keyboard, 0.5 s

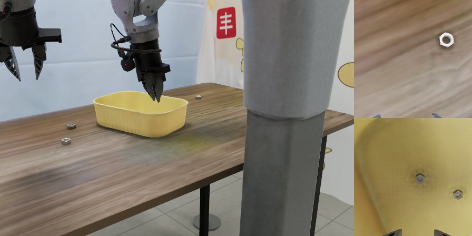R -55 247 935, 16 98 11, -63 1 78, 18. L -289 151 717, -11 91 40, 96 0 26, 29. Camera 337, 0 31 95, 100 0 0

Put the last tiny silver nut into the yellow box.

R> r42
